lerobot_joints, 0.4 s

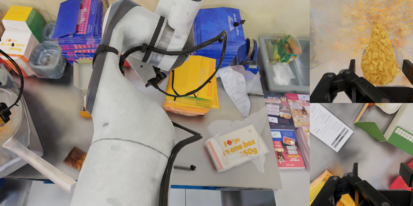R joints -83 -61 95 -112 82 100 35, 515 57 161, -2 31 -95, 76 62 19, 71. L joints -12 28 42 -128 -4 137 53, 391 602 38, -32 12 -94, 37 93 -1, 78. Camera 152 3 753, 41 1 -91, 4 -100 1
{"right_j1.pos": -82.6, "right_j2.pos": -60.5, "right_j3.pos": 95.1, "right_j4.pos": -111.6, "right_j5.pos": 81.8, "right_j6.pos": 100.2, "right_j7.pos": 35.2, "right_grip.pos": 80, "left_j1.pos": -12.0, "left_j2.pos": 28.1, "left_j3.pos": 42.3, "left_j4.pos": -128.2, "left_j5.pos": -4.3, "left_j6.pos": 136.7, "left_j7.pos": 53.2, "left_grip.pos": 88}

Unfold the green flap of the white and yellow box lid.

{"right_j1.pos": -82.2, "right_j2.pos": -65.1, "right_j3.pos": 97.6, "right_j4.pos": -106.3, "right_j5.pos": 82.0, "right_j6.pos": 106.4, "right_j7.pos": 19.6, "right_grip.pos": 75, "left_j1.pos": -12.0, "left_j2.pos": 28.1, "left_j3.pos": 42.3, "left_j4.pos": -128.3, "left_j5.pos": -4.3, "left_j6.pos": 136.9, "left_j7.pos": 53.2, "left_grip.pos": 88}
